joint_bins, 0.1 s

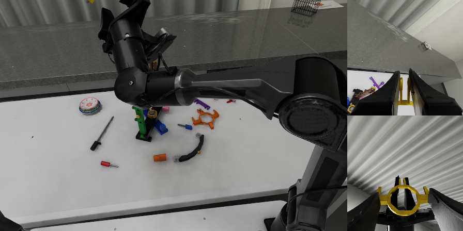R joints 63 99 -77 54 -64 73, 350 45 419, 89 23 39, 16 66 -74, 64. L joints -18 100 -134 -22 63 -32, 421 75 465, 74 -54 -40, -16 -72 68, 13. Camera -172 -31 582, 72 -4 -70, -9 -99 -4

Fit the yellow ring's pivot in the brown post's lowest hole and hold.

129 130 126 128 126 129 163 127 128 126 131 129 124 0
